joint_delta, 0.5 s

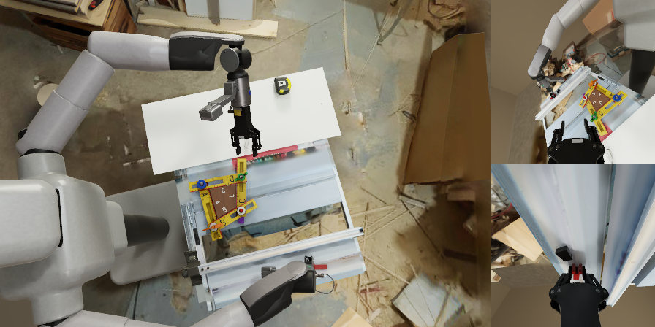R joints 85 24 -111 -37 -39 -47 35, 648 -282 9, 33 -7 -94, 23 97 1, 23. L joints -101 41 113 -57 -62 -40 -77, 510 122 236, -8 -81 -59, -75 44 -50, 49. Camera 460 -84 1135, 4 18 -98, 97 -23 0

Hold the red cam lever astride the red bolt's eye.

R512509504486508495516477 L500500500500500500500501
